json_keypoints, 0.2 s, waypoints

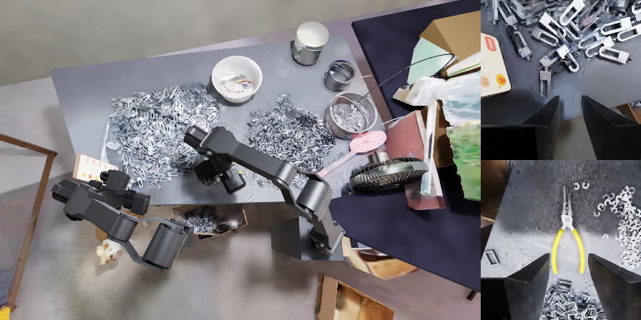R 214 97 72, -1 -2 -100, 86 51 -2, 35. L 133 410 59, 34 -3 -94, -24 -97 -6, 21. Camera -1 49 860, 30 0 -95, 1 -100 1
{"right": {"points": [215.0, 99.0, 191.6, 189.9, 82.8, 72.1, 237.5, 110.9, 71.1]}, "left": {"points": [92.6, 413.9, 172.3, 128.1, 390.7, 58.2, 138.0, 430.2, 60.6]}}

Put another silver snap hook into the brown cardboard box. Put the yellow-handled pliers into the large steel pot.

{"right": {"points": [204.4, 119.5, 160.7, 179.5, 102.4, 41.4, 226.3, 131.6, 40.2]}, "left": {"points": [88.7, 437.8, 149.5, 136.4, 419.3, 39.1, 134.5, 460.5, 39.0]}}
